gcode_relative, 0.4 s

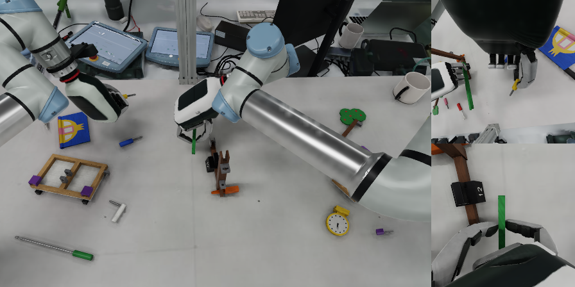R 649 0 66, -26 0 -97, 6 100 -1, 9, tips 23 114 200, 29 137 201, 11 102 144, -14 105 142, -31 108 141. L 808 239 93, 72 -37 -59, -69 -26 -67, 14, tips -28 104 208, -30 133 209, -15 98 148, 10 103 143, 26 109 141. Camera 189 -13 804, 52 -6 -85, -5 -100 4

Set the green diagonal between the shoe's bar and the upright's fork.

T1 G91 G1 X-29.8 Y-101.0 Z18.6 A0.7 B0.1 C1.0 S0.0
T2 G91 G1 X0.0 Y0.0 Z0.0 A0.0 B0.0 C0.0 S0.0
